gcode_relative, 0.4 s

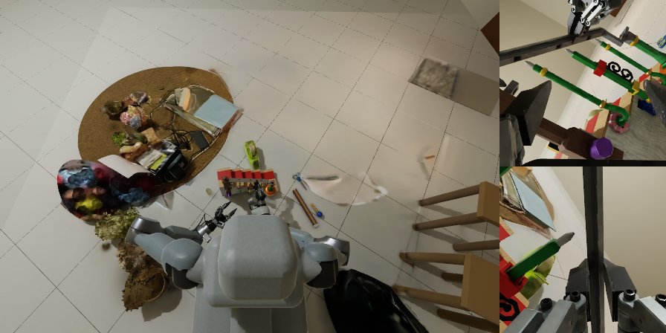R 440 -33 296, 98 20 0, 11 -50 86, 13. L 305 105 242, 67 -74 9, -32 -39 -86, 80. Camera 27 25 1453, 41 -1 -91, 0 -100 2

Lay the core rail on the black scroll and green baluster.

T1 G91 G1 X0.0 Y-0.3 Z-6.5 A0.0 B0.0 C0.0 S0.0
T2 G91 G1 X0.0 Y0.0 Z0.0 A0.0 B0.0 C0.0 S80.5
